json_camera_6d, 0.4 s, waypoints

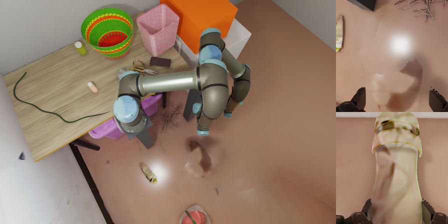R 592 -126 1901, -28 -9 96, 83 -53 20, 69. L 266 141 1373, -22 57 79, 57 -58 58, 88. Camera 1777, 0 -34 -94
{"right": {"position": [0.592, -0.126, 1.901], "rotation": [-0.490, -0.843, -0.220, 0.825, -0.530, 0.195], "gripper": 0.069}, "left": {"position": [0.266, 0.141, 1.373], "rotation": [-0.792, -0.578, 0.198, 0.570, -0.581, 0.582], "gripper": 0.088}}

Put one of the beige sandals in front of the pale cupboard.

{"right": {"position": [0.589, -0.127, 1.911], "rotation": [-0.488, -0.844, -0.222, 0.826, -0.529, 0.195], "gripper": 0.029}, "left": {"position": [0.266, 0.141, 1.373], "rotation": [-0.792, -0.578, 0.198, 0.570, -0.581, 0.581], "gripper": 0.088}}
